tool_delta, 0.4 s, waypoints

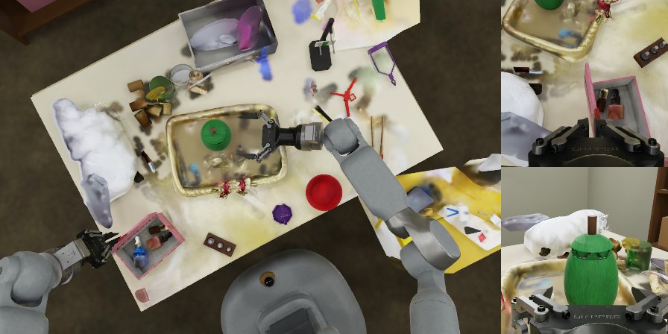R -41 1173 161, -96 27 6, 6 0 100, 101. L -338 1066 -111, 29 94 19, 53 1 -85, 8. Camera 1263, 0 100 6, 100 0 0

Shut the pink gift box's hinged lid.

R500500500500500500501 L504562519499500501501
